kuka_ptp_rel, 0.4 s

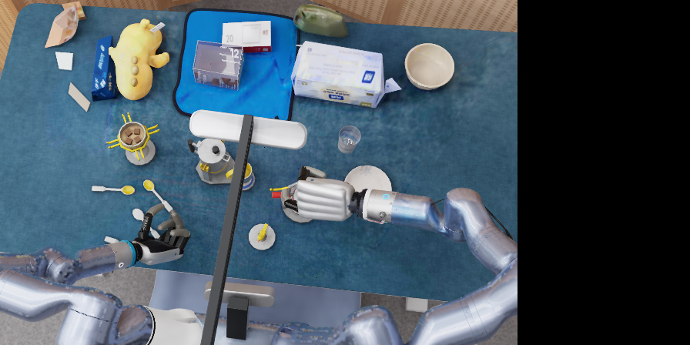R joints 34 -42 38 -107 23 -49 182, 318 -116 273, 36 7 -93, -21 98 0, 98, tips -21 70 138, -27 161 137, -27 82 75, -44 82 67, -61 88 57. L joints -13 -66 -16 -115 93 10 179, 291 203 88, 92 24 -30, -12 -56 -82, 29, tips 32 93 114, 58 124 134, 54 83 87, 90 89 99, 80 91 59. Camera -82 -48 1505, 32 3 -95, 11 -99 0

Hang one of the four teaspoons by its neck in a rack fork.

R: PTP_REL {A1 0.07, A2 0.02, A3 -0.04, A4 0.05, A5 0.00, A6 -0.01, A7 0.08}
R: GRIP(104.2)
L: PTP_REL {A1 2.42, A2 -3.22, A3 7.56, A4 4.48, A5 9.38, A6 14.44, A7 -17.10}
L: GRIP(34.3)
